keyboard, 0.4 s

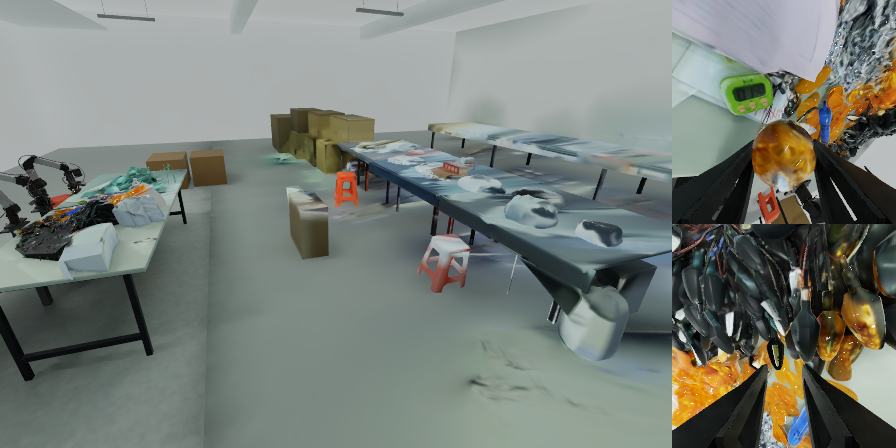R -2279 895 2422, 48 87 -12, -87 46 -15, 35. L -2435 931 2934, 39 86 -34, 76 -51 -41, 54. Camera 1052, 0 39 92, 100 0 0

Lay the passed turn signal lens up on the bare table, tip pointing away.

R> f9 s18 k4 e3 j3 x1 L> a63 f13 w71 i6 e15 j12 x41
